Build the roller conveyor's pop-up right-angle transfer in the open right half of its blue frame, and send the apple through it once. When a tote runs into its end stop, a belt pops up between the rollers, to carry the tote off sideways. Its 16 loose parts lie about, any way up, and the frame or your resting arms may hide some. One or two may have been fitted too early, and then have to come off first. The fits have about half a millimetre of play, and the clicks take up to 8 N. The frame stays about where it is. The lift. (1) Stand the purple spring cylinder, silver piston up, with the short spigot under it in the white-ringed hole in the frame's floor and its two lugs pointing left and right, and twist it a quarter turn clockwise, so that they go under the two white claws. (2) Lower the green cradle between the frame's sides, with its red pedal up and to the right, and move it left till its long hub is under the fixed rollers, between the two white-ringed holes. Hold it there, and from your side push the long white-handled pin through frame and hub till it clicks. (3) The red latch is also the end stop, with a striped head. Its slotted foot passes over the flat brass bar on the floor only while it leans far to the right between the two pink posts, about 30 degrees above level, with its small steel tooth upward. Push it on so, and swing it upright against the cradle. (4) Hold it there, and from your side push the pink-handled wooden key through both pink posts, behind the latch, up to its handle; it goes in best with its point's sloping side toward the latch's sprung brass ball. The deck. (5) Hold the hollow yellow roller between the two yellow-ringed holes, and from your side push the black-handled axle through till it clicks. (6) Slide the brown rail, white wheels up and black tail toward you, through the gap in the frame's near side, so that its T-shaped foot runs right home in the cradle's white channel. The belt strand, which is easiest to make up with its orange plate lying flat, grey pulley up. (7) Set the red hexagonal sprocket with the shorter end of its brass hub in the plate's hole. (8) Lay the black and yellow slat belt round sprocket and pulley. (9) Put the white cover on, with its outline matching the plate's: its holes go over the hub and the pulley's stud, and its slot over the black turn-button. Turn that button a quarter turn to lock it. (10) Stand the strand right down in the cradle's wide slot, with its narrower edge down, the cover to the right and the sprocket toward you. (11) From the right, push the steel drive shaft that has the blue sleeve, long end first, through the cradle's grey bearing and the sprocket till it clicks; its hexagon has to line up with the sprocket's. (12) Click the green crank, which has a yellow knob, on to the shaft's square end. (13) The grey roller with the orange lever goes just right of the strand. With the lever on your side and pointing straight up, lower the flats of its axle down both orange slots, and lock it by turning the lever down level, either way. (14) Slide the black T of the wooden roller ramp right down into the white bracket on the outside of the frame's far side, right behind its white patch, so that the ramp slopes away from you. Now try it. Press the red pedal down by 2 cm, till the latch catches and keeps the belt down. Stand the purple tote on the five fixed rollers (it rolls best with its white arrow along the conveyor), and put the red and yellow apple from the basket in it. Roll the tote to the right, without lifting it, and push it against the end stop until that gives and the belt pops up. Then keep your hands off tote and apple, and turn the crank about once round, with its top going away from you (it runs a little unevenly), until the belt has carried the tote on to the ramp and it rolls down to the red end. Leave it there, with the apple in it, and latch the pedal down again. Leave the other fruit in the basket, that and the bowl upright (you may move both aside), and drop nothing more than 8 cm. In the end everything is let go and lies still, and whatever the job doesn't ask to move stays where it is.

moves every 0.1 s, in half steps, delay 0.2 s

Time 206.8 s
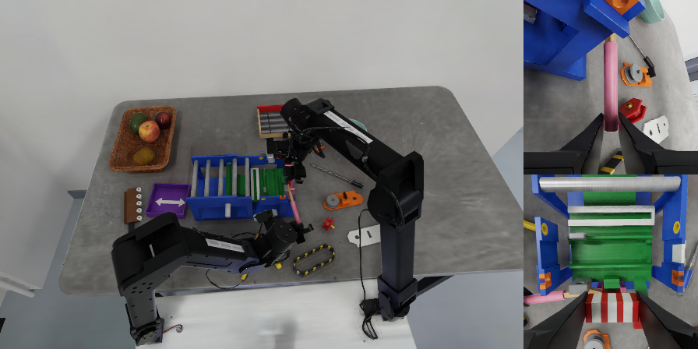C556 R518681373476597501496498600048 L528700341553555564572431500012

L473480538514476501490
L473480538514476501490
L473480536512476500490
L473480536512476500490
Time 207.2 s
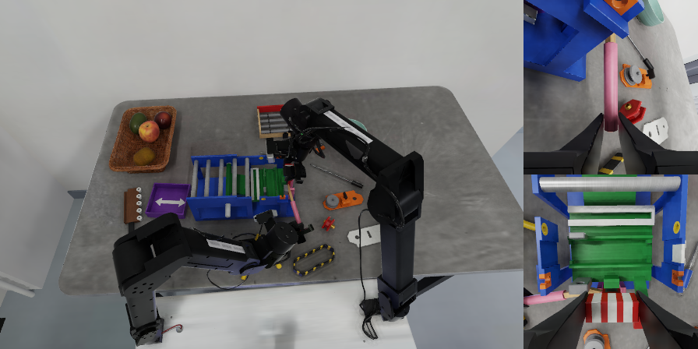C556 R518681373476597501496498600048 L528700341552555566572431500012

L473482536512476500490
L471482537512476500490
L471482535512478502490
L472482542514478502490
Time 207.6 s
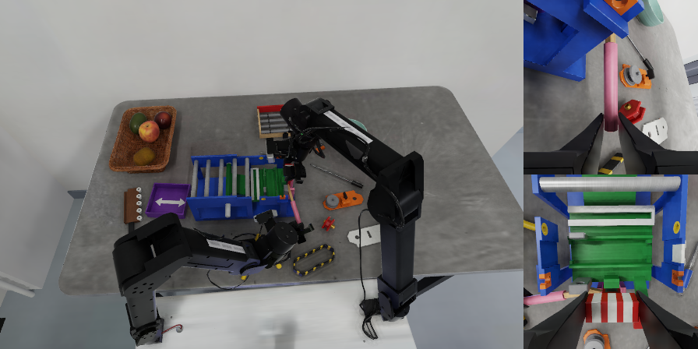C556 R518681373476597501496498600048 L528700341552554566572430500012

L471482548512478502490
L470480554512478500490
L469480557512478500490
L472480556512476500490
L470478556514476501490
L468476553514474501490
L468474553514474499490
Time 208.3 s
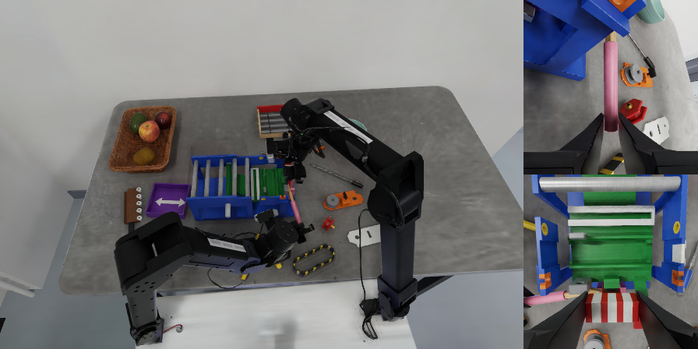C556 R518681373476597501496498600048 L529701342553555564572431500012

L468474553514474499490
L468474553514474499490
L468474553514474499490
L468474553514474499490
L467474549514474499490
L466472543514474499490
L465472536514474499490
L464472532514474499490
L465474534514474501490
L467476535514474501490
L467480537514476501490
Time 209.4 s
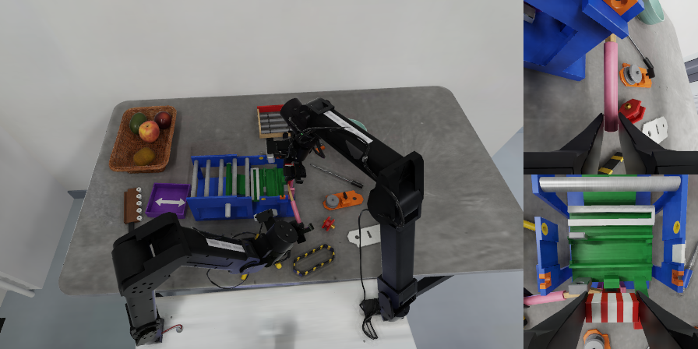C556 R518681373476597501496498600048 L528700341553555565572430500013

L467480537514476502490
L469480537514476502490
L469480537514476502490
L469482537514476502490
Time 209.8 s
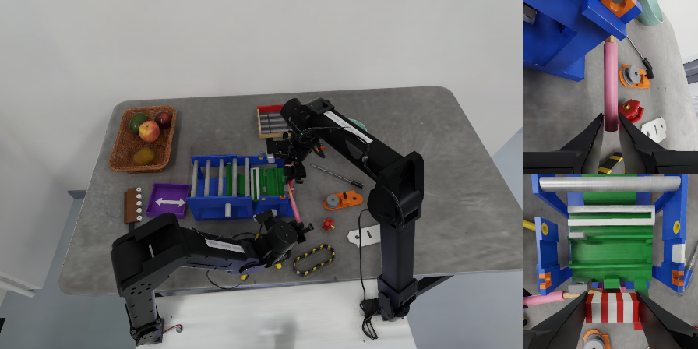C556 R518681373476597501496498600048 L528700341553555565572430501013

L469482537514476502490
L468480543514476502490
L467480549514476502490
L466482553514476502490
L467480557514476502490
L467480557514476501490
L468478555512476500490
L468476555513474498490
L466476555514474499490
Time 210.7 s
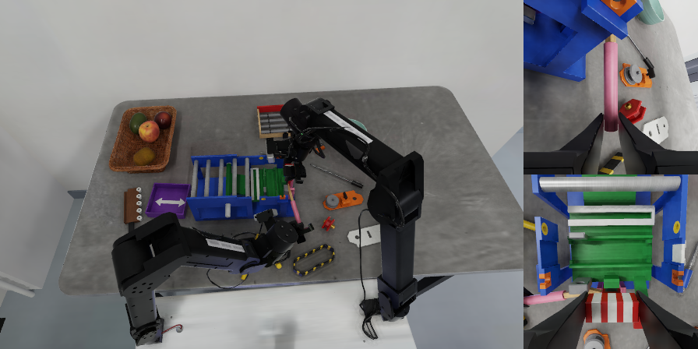C556 R518681373476597501496498600048 L528700342553555565572431500013

L466476555514474499490
L466476555514474499490
L466474555514474499490
L466476555514474499490
L469478549514474499490
L470478543514474499490
L469478545514474499490
L471480539514474499490
L474482534514474499490
L473482536514474501490
L471482535514474501490
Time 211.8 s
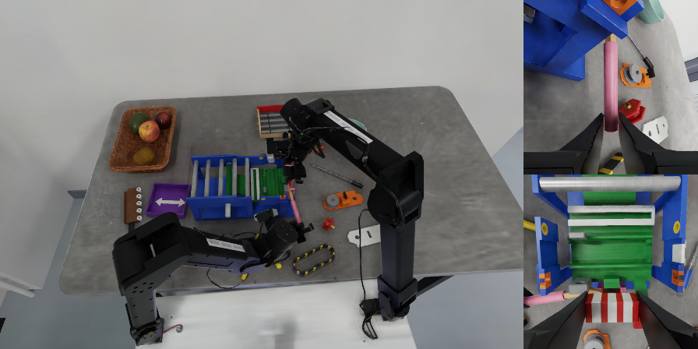C556 R518681373476597501496498600048 L528700342553555564572431500013

L471484535512476502490
L471484535512476502490
L472484533512476502490
L472484533512476502490
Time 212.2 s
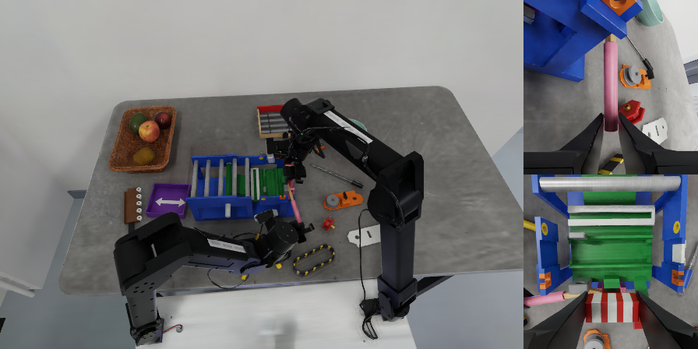C556 R518681373476597501496498600048 L529700342553554566572430500013

L470484533512476502490
L469484535512478502490
L470486533512478502490
L471486539512478502490
L469484545512478502490
L469484549512478502490
L470484554512478502490
L470484554512478502490
L468482551512478500490
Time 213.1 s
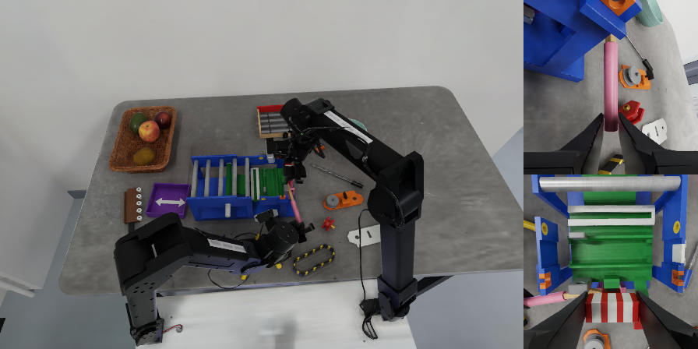C556 R518681373476597501496498600048 L529700342552554566572430500013

L466480551512476500490
L466480551512476500490
L466480551512476500490
L467480549512476500490
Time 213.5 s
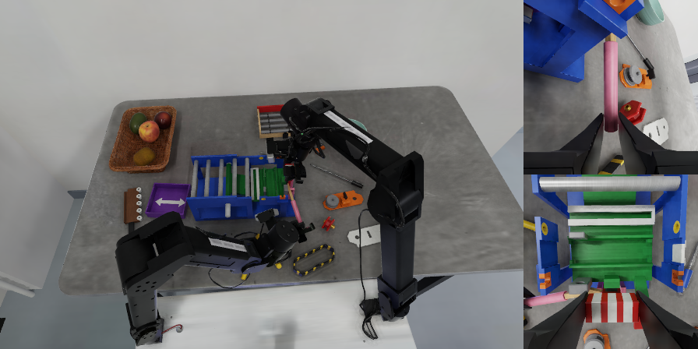C556 R518681373476597501496498600048 L529701342553555565572431500013

L467480549512476500490
L466480551512476500490
L466480555512476500490
L467480557512476500490
L465480561514474501490
L464478563516474501490
L464478565516474501490
R496500497 L468482555512476500490
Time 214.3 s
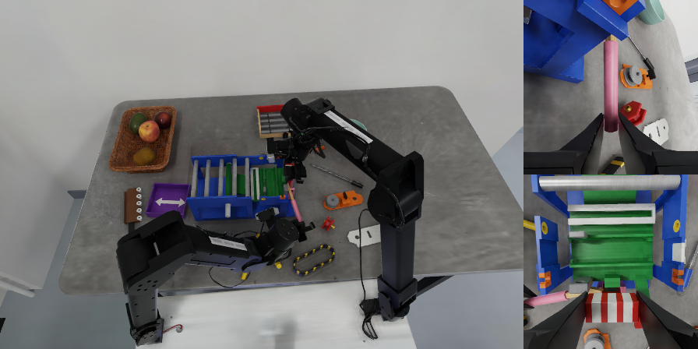C556 R518681373476597501496498600048 L529701344552554565572431500013

R494500497 L469486549510478502490
R494500499 L468484551510478500490
R492500499 L466484553512478500490
R492500499 L465484557512478500490
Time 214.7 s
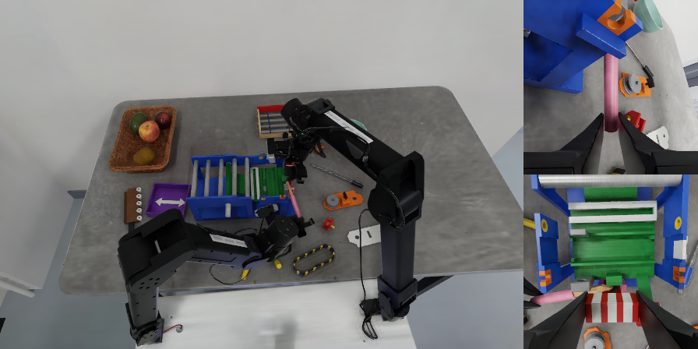C556 R518681373477597501496498600047 L529700346552553567572431500012

R494500499 L465480559514476499490
R492500499 L464478563516474499490
R492500499 L464476565516472499490
R492500499 L462474566516472499490
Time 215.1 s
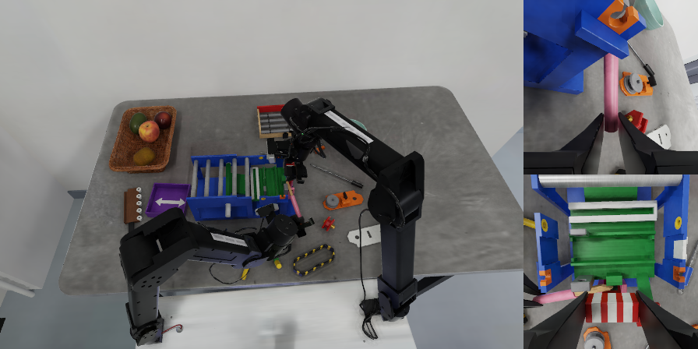C556 R518681373477597501496498600047 L529701347552554566573431498012

R492500497 L461472568519472497490
R492500497 L461470570519472495490
R492500497 L461466572519470495490
R492500497 L458464574519468495490
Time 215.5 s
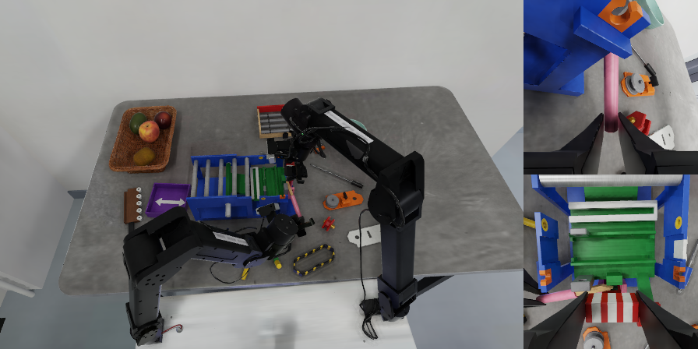C556 R519681373477597501495498600047 L529702348553553566573432496012

R492500497 L458464576521468496490
R492500497 L458462578521468496490
R492500497 L456460575521466496490
R492500497 L457458571519466493490
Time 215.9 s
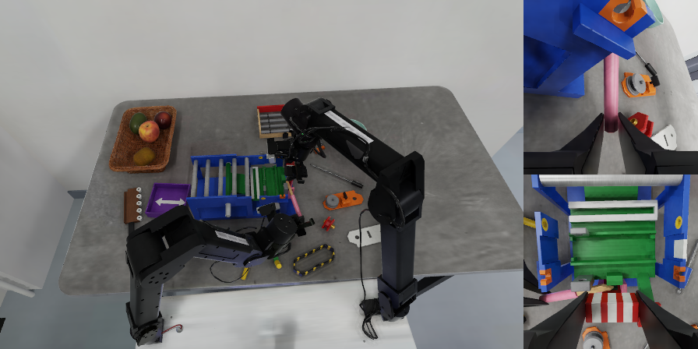C556 R519681374477597501495498600047 L530703348553553566574433494012

R492500497 L455458571519464493490
R492500497 L455460569518464493490
R492500497 L455462569517466495490
R492500497 L453464567517466495490
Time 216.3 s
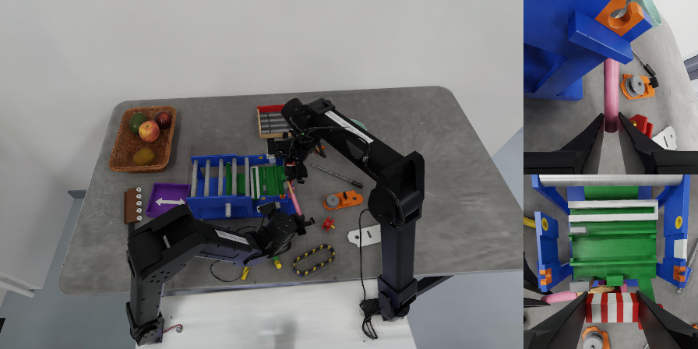C556 R519681374477597501495497600047 L530703349554552566574433493012

R492500497 L453464567517466495490
R492500497 L454466565515466495490
R492500497 L454468565515466497490
R492500497 L452468563515466497490
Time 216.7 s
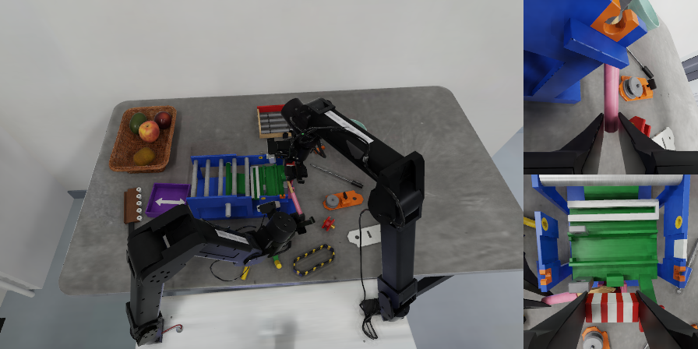C556 R519681374477597501495497600047 L530702350554551567573432493012

R492500497 L452470563515466497490
R492500497 L452470563515466497490
R492500497 L452470563515466497490
R492500497 L453472557514466499490
R492500497 L455474549513466498490
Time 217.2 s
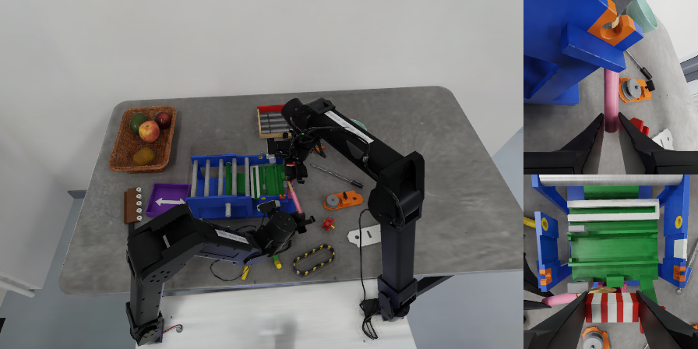C556 R519681374477597501495497600047 L530701350554550567573432492012

R492500497 L456476543513466498490
R492500497 L456478541513466498490
R492500497 L456478543513466498490
R492500497 L456478543512468500490
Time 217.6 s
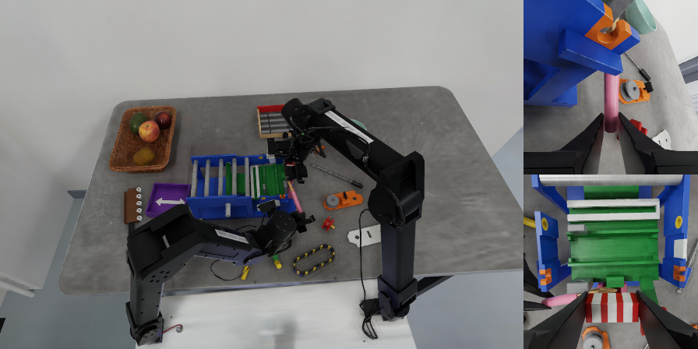C556 R519681374477597501495497600047 L530701350554549568572431493012

R492500497 L456480543512468500490
R492500497 L454480542512468500490
R492500497 L456480543512468500490
R492500497 L456480543512468500490
R492500497 L456480543512468500490
R492500497 L456480543512468500490
R492500497 L456476543514468499516
R492500497 L456474543514466499516
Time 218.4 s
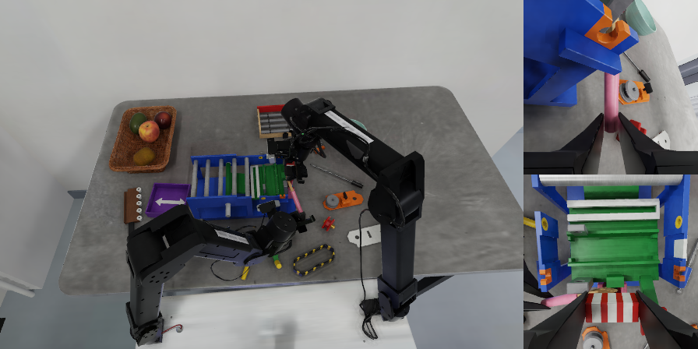C556 R519681374477597501495497600047 L530700350554549568572431493012

R492500497 L460474540513470498512
R492500497
R492500497 L499504496
R492500497 L499506496
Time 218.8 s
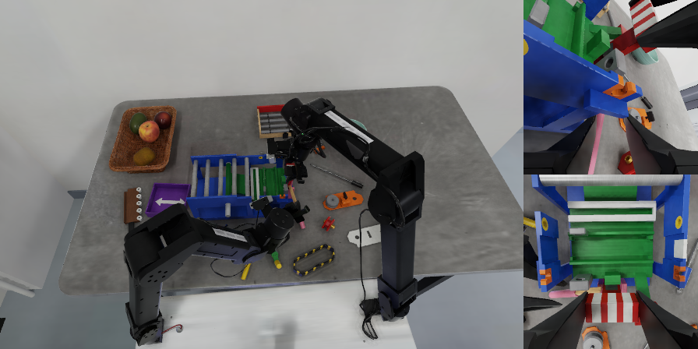C556 R519681374477597501495497600047 L525696357544543579571430499026

R492500497 L499506496
R492500497 L499506496
R492500497 L498506498
R492500497 L498506498
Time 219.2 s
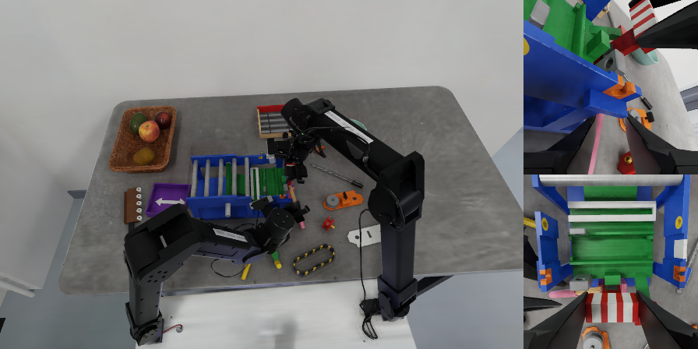C556 R519681374477597501495497600047 L525696357543543579571430499026

R492500497 L500506498
R492500497 L500504498
R492500497 L500504498
R492500497 L500504498
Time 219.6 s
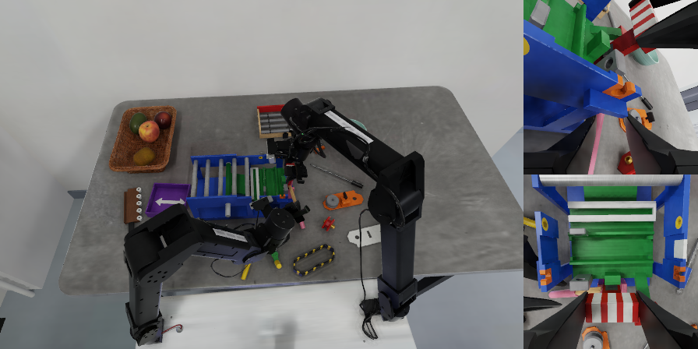C556 R519681374477597501495497600047 L525696357543543579571430500026

R492500497 L500504498
R492500497
R492500497
R492500497
R492500497 L492494490502498500500
R492500497 L482488485502494498500
R492500497 L477480480504490499500
R492500497 L479476482505490497500
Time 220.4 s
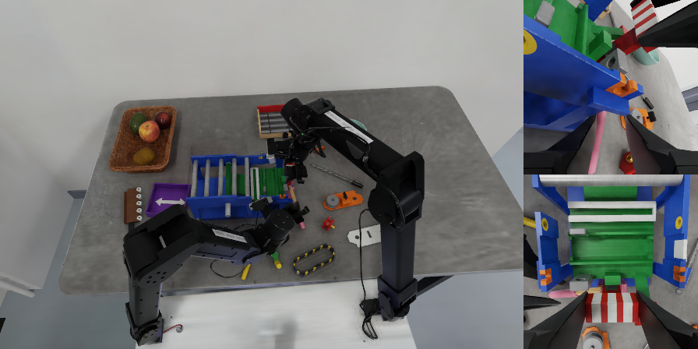C556 R519681374477597501495497600047 L523696356542543580572430500027

R492500497 L481476480505490497500
R492500497 L486478475505494497500
R492500497 L487478473505494497500
R492500497 L484478475503494496500
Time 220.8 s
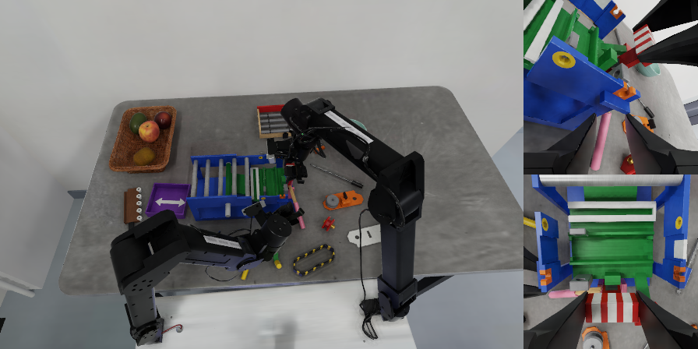C556 R518681374477597501495497600047 L518692353535540585572430504027

R492500497 L486478477503494496500
R492500497 L486480475502496498500
R492500497 L495488483
R492500497 L502496490
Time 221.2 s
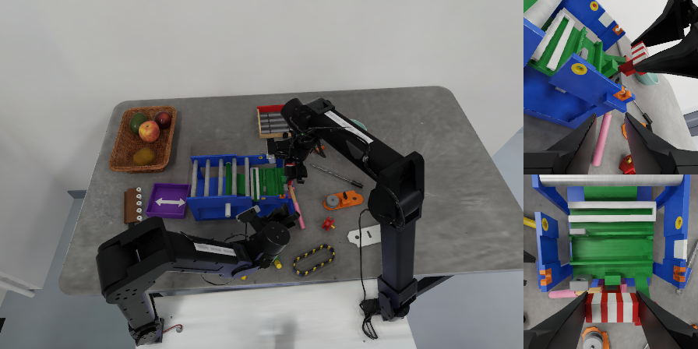C556 R518681374477597501495497600047 L514688350530538588571430506027

R492500497 L507500493
R492500497 L509500494
R492500497 L509500494
R492500497 L509498494
R492500497 L509498494
R492500497 L507500495
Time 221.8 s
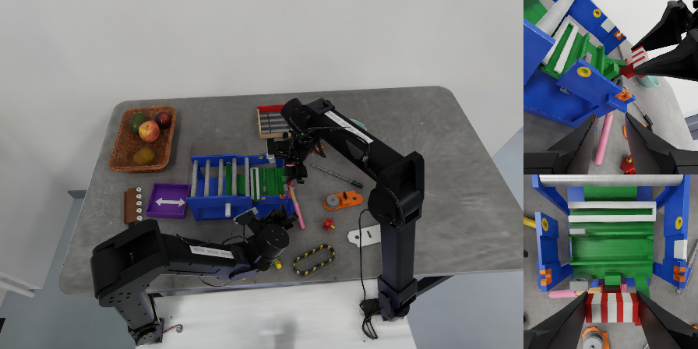C556 R518681374477597501495497600047 L513687349528537588571430507027

R492500497 L505500497
R492500497
R492500497
R492500497
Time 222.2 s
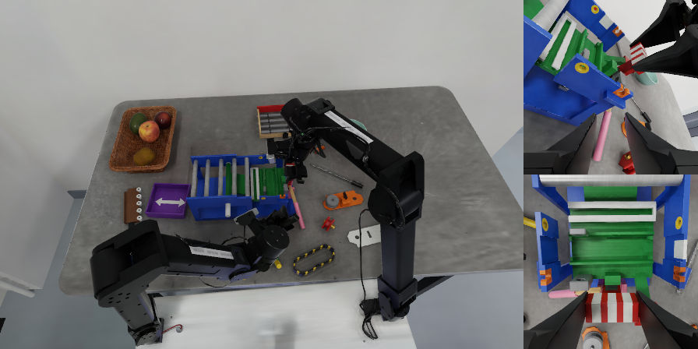C556 R518681374477597501495497600047 L513687348530538588571430506027

R492500497 L505498474492512499514
R492500497 L510496447482524497514
R492500497 L515506440476532500508
R492500497 L516520444471534503500
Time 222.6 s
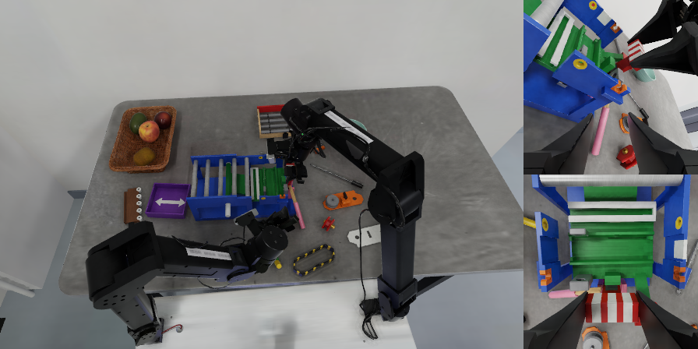C556 R518681374477597502495497600047 L514686345535539585570429504036

R492500497 L516530479481522505500
R492500497 L514528511489510502500
R492500497 L513522527
R492500497 L516506525
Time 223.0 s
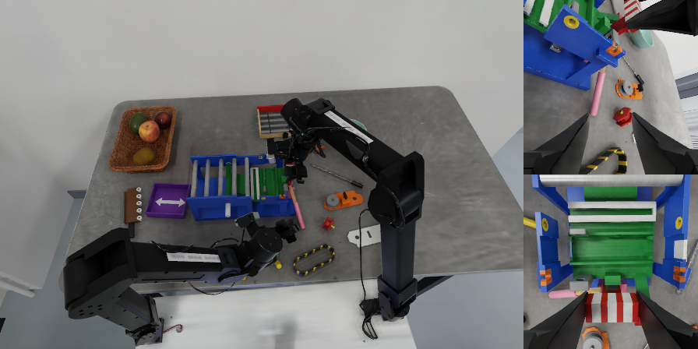C556 R518681374477597502495497600047 L517689338548551572571429503040

R492500497 L515502521
R492500497 L511502518
R492500497 L511502518
R492500497 L509502518
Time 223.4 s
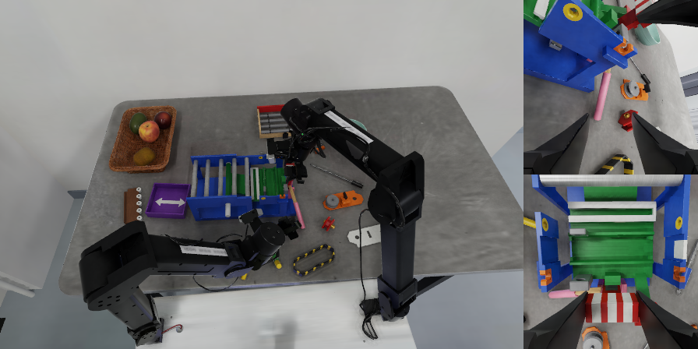C556 R518681373477597502495497600047 L519693341548552571571429504040

R492500497 L509502518
R492500497 L509500516
R492500497 L506498511
R492500497 L503494507
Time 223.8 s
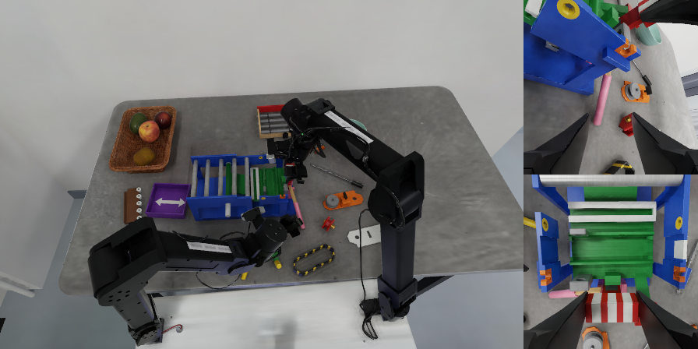C556 R518681373477597502495497600047 L520694343548552571571429503040

R492500497 L503494505
R492500497 L503496505
R492500497 L501496504
R492500497 L501498504
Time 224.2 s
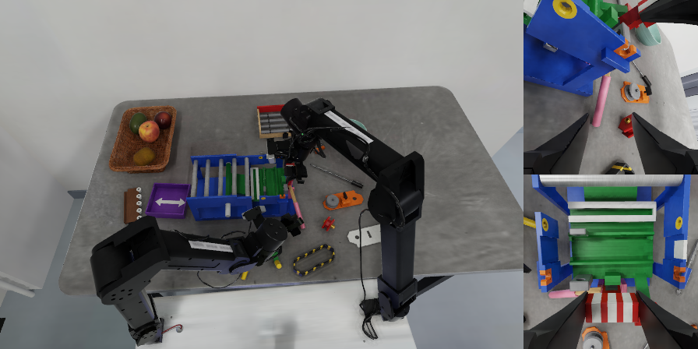C556 R518681373477597502495497600047 L521694344548551571571429503040

R492500497 L499498504
R494500497
R492500497
R492500497
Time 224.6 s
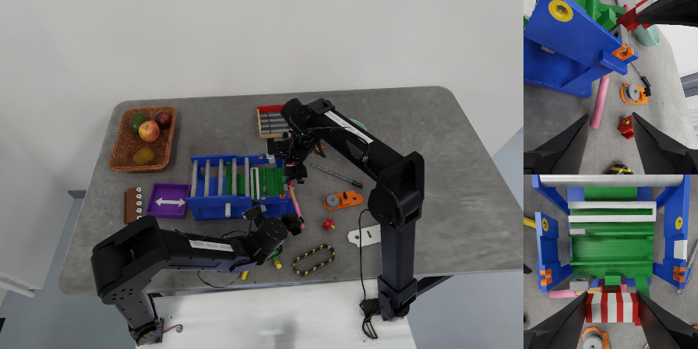C556 R518681373477597502495497600047 L521694344548551571571429503040

R492500497
R492500497 L503508507
R492500497 L506516513504498501500
R492500497 L506516513
R494500497 L506508513
R492500497 L505502515
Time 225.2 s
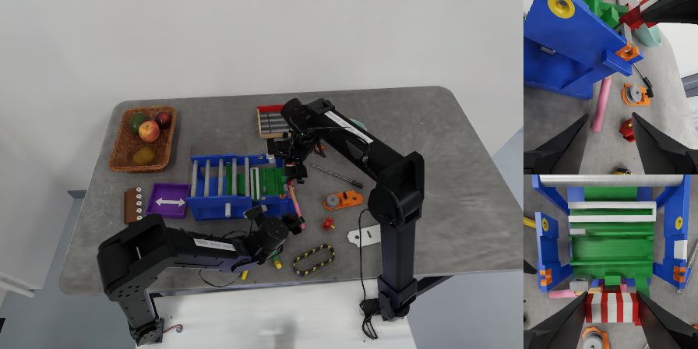C556 R518681373477597502495497600047 L522696346548551571571430502040

R492500497 L506506513
R492500497 L506508511
R494500497 L506508511
R494500497 L508508512
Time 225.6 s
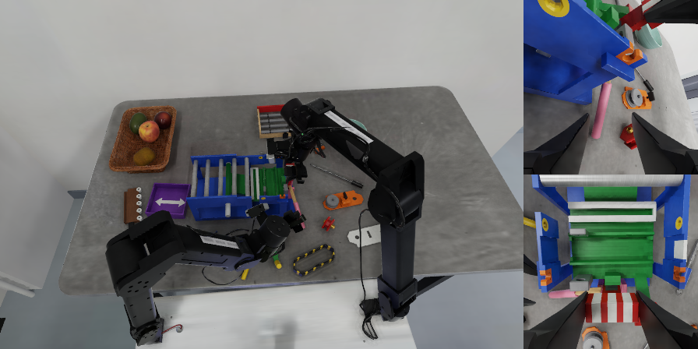C556 R518681373477597502495497600047 L523697348548550572571429502040

R492500497 L505506507
R492500497
R492500497
R492500497
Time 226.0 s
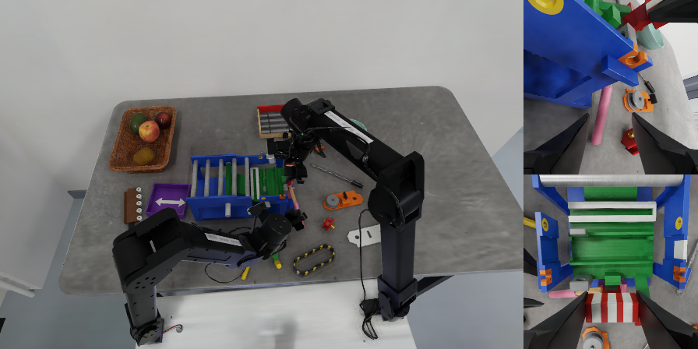C556 R518681373477597502495497600047 L524698350547550573571429502040

R492500497
R494500497
R492500497
R492500497
R494500497
R494500497 L500500500500500500460
R492500497 L500500500500500500460
R492500497 L500500500500500500475
R494500497 L500500500500500500495
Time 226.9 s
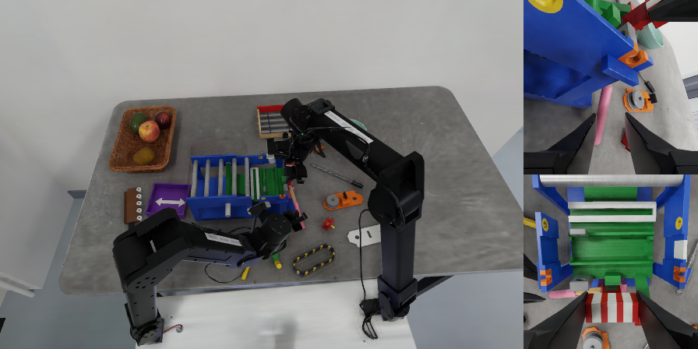C556 R518681373477597502495497600047 L524698350548550572571429502016

R492500497
R492500497
R494500497
R494500497
R492500497
R492500497
R494500497
R494500497
R492500497
R492500497
R494500497
R494500497 L500500500500500498537
R492500497 L500500500500500500537
R492500497 L500500498500500500527
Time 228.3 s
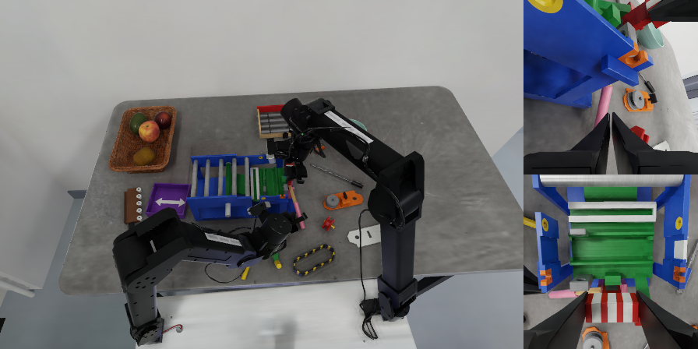C556 R518681373477597502495497600047 L524698350548550572571429502005

R494500497 L498502498500500500507
R494500497
R494500497
R492500497
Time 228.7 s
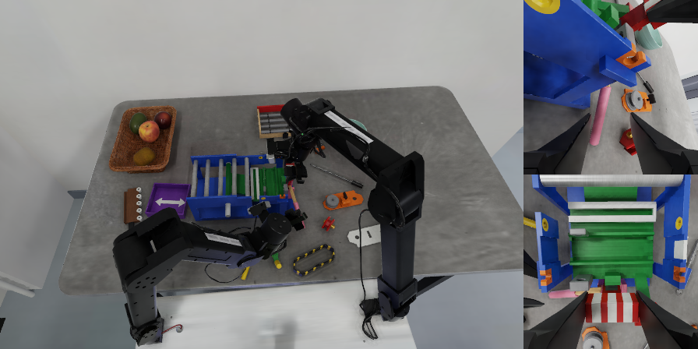C556 R518681373477597502495497600047 L524698350548549572570429502037

R492500497
R494500497
R494500497 L494494491
R492500497 L491488482
R494500497 L489486482
R494500497 L489492484
R494500497 L488496488
R494500497 L490498490
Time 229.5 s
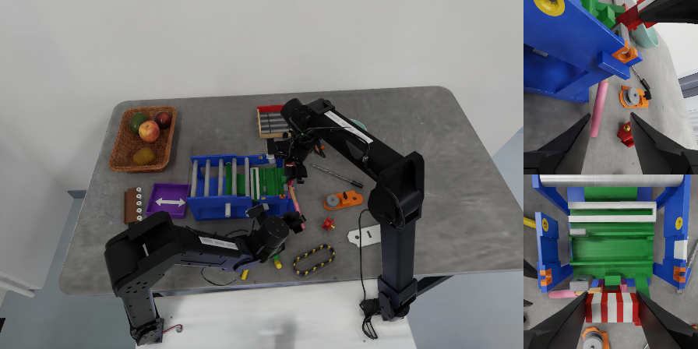C556 R518681373477597502495497600047 L523696347549549572570428501037

R492500497 L492492490495498503500
R494500497 L492488488493500503500
R494500497 L495490493
R492500497 L500496498
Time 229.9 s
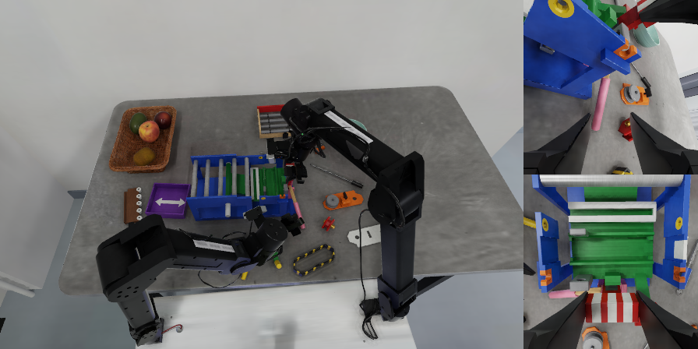C556 R518681373477597502495497600047 L521695345549550572570429502037

R494500497
R494500497
R494500497
R494500497
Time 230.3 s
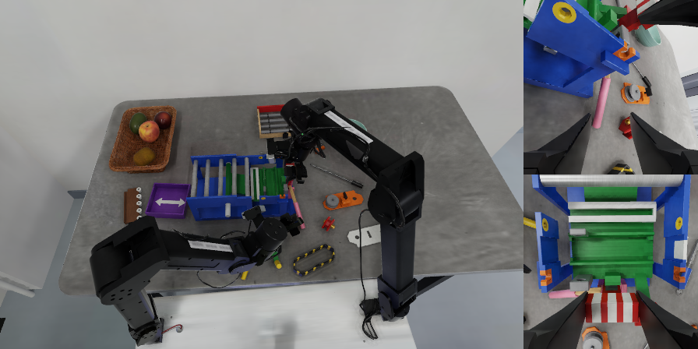C556 R518681373477597502495497600047 L521694344548551571571430503037

R494500497
R494500497
R494500497
R494500501
R493500505
R493500505
R493500503
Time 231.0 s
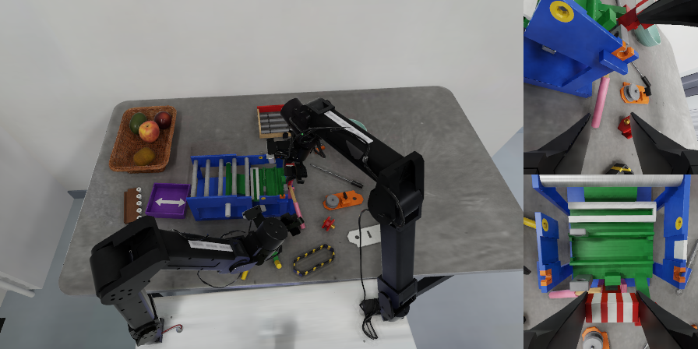C556 R518681374477597501495497600047 L521694344548552571571429503037

R493500503
R493500503
R493500503
R495500503
R495500503
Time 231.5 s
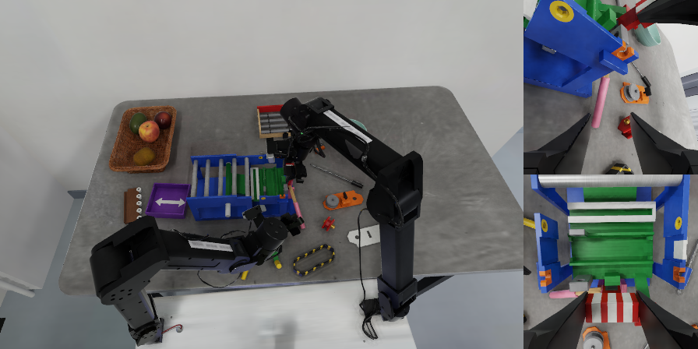C556 R518681374478597501495498600047 L521694344548552571571429503037

R496500501
R496500501
R494500501
R494500501
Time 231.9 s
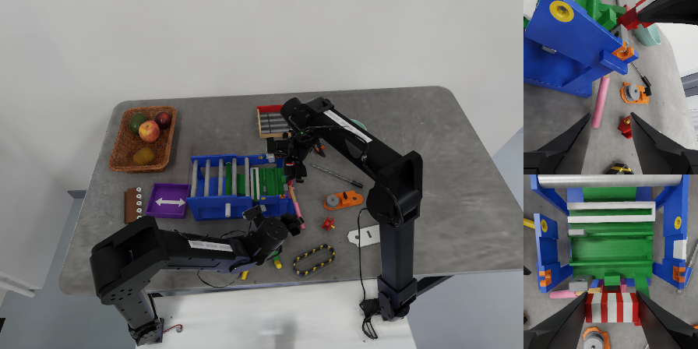C556 R518681374477597501496498600047 L521694344548552571571429503037

R496500501
R496500501
R494500501
R496500501
R496500501
R496498501
R496498501
R496500501
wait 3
L511512506494492513500
L522526512488482524500
L519534509488476532500
L507536507489472537500
L501530504495472540500
